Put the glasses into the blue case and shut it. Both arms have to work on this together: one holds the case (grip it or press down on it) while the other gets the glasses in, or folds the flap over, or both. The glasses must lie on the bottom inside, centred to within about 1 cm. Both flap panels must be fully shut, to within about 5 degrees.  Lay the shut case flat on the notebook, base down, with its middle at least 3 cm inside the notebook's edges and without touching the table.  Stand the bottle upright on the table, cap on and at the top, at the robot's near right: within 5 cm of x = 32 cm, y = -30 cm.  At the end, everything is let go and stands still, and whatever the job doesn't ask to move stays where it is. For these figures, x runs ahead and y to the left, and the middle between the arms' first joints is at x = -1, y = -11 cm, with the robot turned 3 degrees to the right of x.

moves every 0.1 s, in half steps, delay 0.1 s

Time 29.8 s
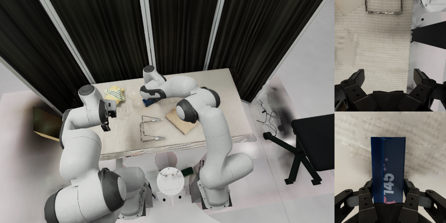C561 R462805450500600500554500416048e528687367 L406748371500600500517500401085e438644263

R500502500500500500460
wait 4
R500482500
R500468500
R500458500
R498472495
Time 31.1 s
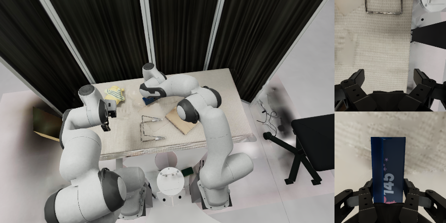C561 R463798451500600500553500415048e528684365 L406748371500600500517500401085e438644263

R498478495
R497480496
R497480496
R497484496
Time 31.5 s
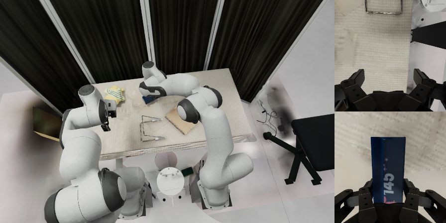C561 R463795451501600500553500415048e529682365 L406748371500600500517500401085e438644263

R497490496
R497494496
R496494495
R499494497
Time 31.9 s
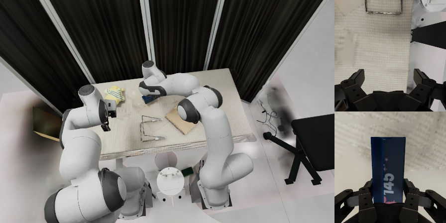C561 R463794450500600500553500416048e529682364 L406748371500600500517500401085e438644263

R499496497
hold
hold
hold
